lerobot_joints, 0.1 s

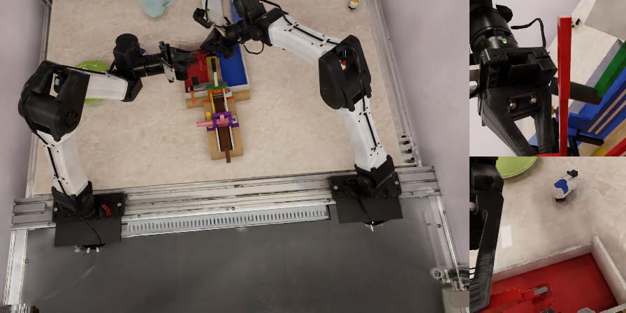R joints 35 137 114 -22 -41 -21, 434 36 108, 7 84 -53, 96 -19 -18, 0. L joints -25 121 59 52 52 65, 394 66 121, 21 -97 -11, -56 -3 -83, 17. Camera -143 -11 912, 28 -2 -96, -8 -100 0
{"right_j1.pos": 34.9, "right_j2.pos": 137.1, "right_j3.pos": 114.1, "right_j4.pos": -22.1, "right_j5.pos": -40.9, "right_j6.pos": -20.9, "right_grip.pos": 0, "left_j1.pos": -25.4, "left_j2.pos": 121.1, "left_j3.pos": 58.7, "left_j4.pos": 52.4, "left_j5.pos": 51.6, "left_j6.pos": 64.7, "left_grip.pos": 18}

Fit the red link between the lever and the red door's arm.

{"right_j1.pos": 34.8, "right_j2.pos": 137.4, "right_j3.pos": 114.4, "right_j4.pos": -22.6, "right_j5.pos": -40.9, "right_j6.pos": -20.9, "right_grip.pos": 0, "left_j1.pos": -26.3, "left_j2.pos": 119.3, "left_j3.pos": 58.1, "left_j4.pos": 48.6, "left_j5.pos": 49.7, "left_j6.pos": 68.5, "left_grip.pos": 3}
